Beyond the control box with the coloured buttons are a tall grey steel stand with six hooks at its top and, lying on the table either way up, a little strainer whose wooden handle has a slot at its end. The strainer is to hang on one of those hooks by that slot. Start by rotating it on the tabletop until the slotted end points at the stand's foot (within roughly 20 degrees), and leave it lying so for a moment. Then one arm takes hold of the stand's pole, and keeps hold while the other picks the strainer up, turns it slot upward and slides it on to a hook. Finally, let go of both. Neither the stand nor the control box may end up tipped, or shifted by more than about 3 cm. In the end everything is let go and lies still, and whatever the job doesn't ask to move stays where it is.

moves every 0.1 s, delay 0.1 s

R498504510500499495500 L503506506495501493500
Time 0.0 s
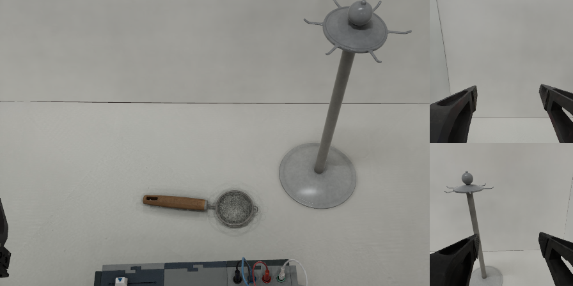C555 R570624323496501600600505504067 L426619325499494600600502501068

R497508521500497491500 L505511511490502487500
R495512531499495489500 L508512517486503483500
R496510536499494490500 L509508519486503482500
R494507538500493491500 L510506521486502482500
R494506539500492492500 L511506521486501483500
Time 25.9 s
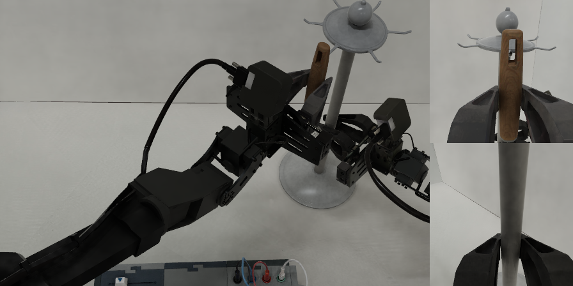C555 R540680387428518567568500573016 L531633370565502576576500435021

L502502503
L502501503
L503500502
L502500503
L503501503
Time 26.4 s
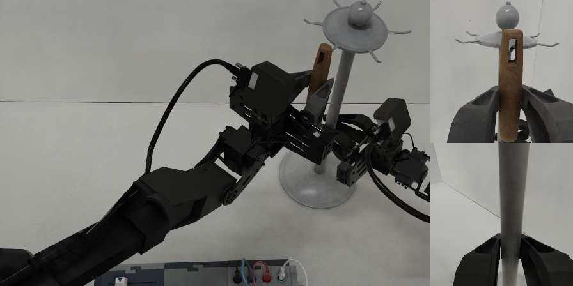C555 R540680387428518567568500573016 L532634372565502576576500435021

L503501504
L504503504
L505501505
L505500506
L505499505
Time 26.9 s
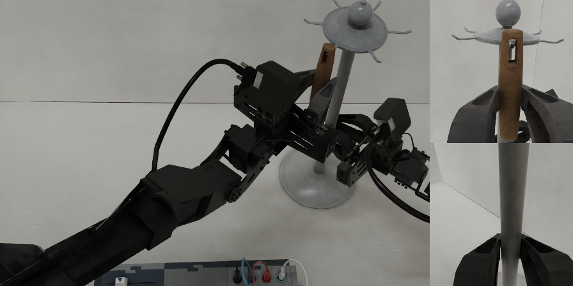C555 R540680387428518567568500573016 L534635373565502576576500435021

L503502505
L504504504
L503504504
L501501503
hold
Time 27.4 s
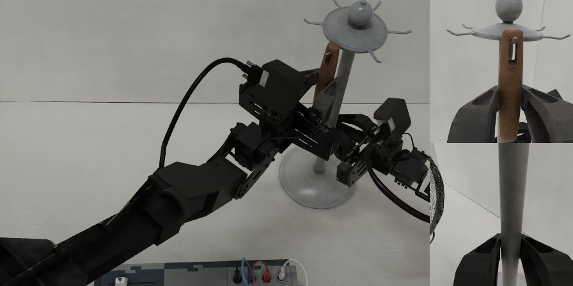C555 R540680387428518567568500573016 L535637375565502576576500435021

L500498500
L500498500
L500498500
L500498500
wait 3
L500499500500500500528
L499499501500500500528
L500499500500500500523
L500500500500500500505
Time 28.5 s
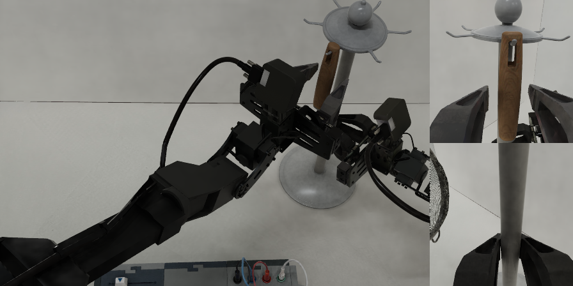C555 R540680387428518567568500573016 L536637375565502576576500435045

hold
hold
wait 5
R500500500500500500540 L490500488500500500521
R500500500500500500540 L480500477500500500521
R511497490500500500540 L473498468500500500512
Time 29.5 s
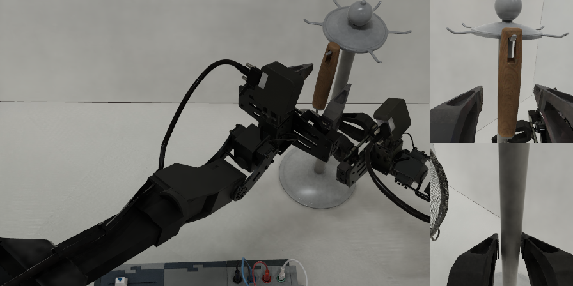C555 R540680387428518567568500573033 L534638374565502576576500435060

R522495480500500500524 L471496466
R522495482500501500510 L480498476
R526490484 L482500478
R523490483 L482502477
R521490481 L481500477
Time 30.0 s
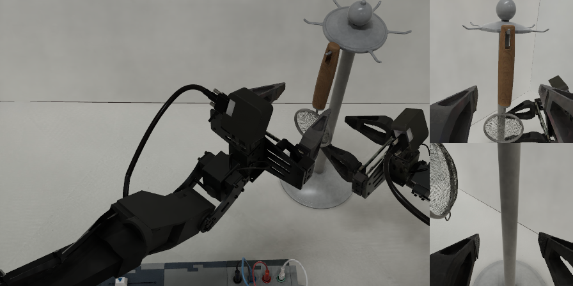C555 R546680381428518567568502573066 L525637363565502576576500435067

R517492487 L488501484
R514493489 L494502491
R512494489 L497504495
R512494489 L498503496
R513495490 L497502496
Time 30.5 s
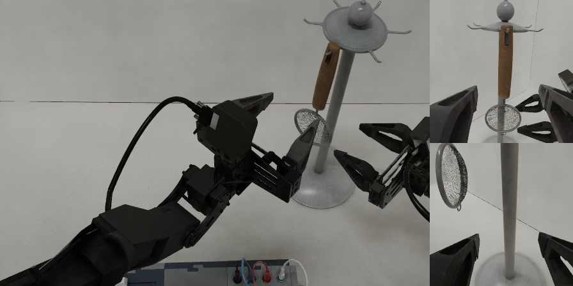C555 R551678376428518567568502573066 L521636359565501576576500435067

R512495492 L498503496
R510495492 L499502497
R510495492 L499502499
R510495492
R509495494
